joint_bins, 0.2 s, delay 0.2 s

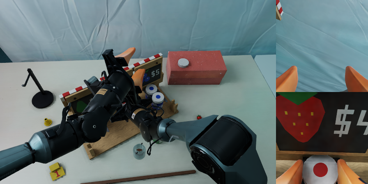R joints 37 116 -55 20 -26 -11, 421 -11 99, 77 40 -50, 46 -89 0, 46. L joints -55 95 -68 -52 -31 -71, 376 -57 355, 87 -49 -4, 25 38 89, 62. Camera -13 -46 746, 59 -3 -80, -5 -100 0

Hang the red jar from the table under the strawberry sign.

128 128 128 128 128 128 163 128 123 129 127 131 135 162
